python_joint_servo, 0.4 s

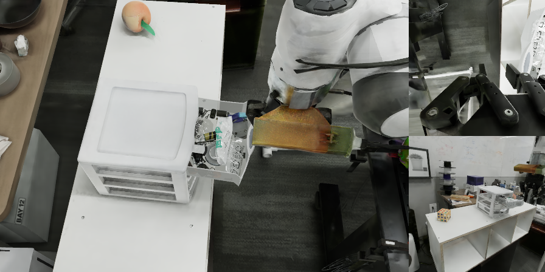R joints 15 -8 -13 -142 -4 133 98, 454 7 176, -2 0 -100, 100 -7 -2, 38. Camera 566 360 846, 4 -45 -89, -100 -7 0
arm.servo_j([0.254, -0.141, -0.236, -2.477, -0.075, 2.319, 1.707])
arm.gripper.move(0.038)

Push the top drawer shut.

arm.servo_j([0.258, -0.005, -0.243, -2.390, -0.021, 2.388, 1.672])
